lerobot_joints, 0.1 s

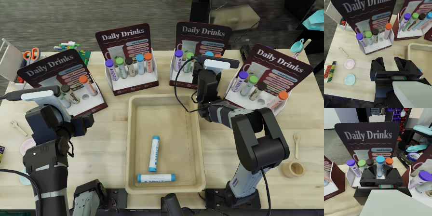R joints 17 107 52 41 27 6, 532 -180 146, 96 -19 -21, -19 -98 0, 26. L joints 20 49 46 -43 8 9, 268 318 185, 70 10 -71, 14 -99 -1, 49. Camera -13 3 844, 43 1 -90, 0 -100 -2
{"right_j1.pos": 17.1, "right_j2.pos": 106.8, "right_j3.pos": 52.5, "right_j4.pos": 40.8, "right_j5.pos": 27.2, "right_j6.pos": 6.1, "right_grip.pos": 28, "left_j1.pos": 20.2, "left_j2.pos": 49.0, "left_j3.pos": 46.2, "left_j4.pos": -43.2, "left_j5.pos": 8.3, "left_j6.pos": 9.3, "left_grip.pos": 53}

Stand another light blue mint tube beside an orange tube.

{"right_j1.pos": 17.1, "right_j2.pos": 108.0, "right_j3.pos": 52.7, "right_j4.pos": 40.4, "right_j5.pos": 27.2, "right_j6.pos": 6.3, "right_grip.pos": 10, "left_j1.pos": 20.2, "left_j2.pos": 49.0, "left_j3.pos": 46.2, "left_j4.pos": -43.2, "left_j5.pos": 8.3, "left_j6.pos": 9.3, "left_grip.pos": 54}
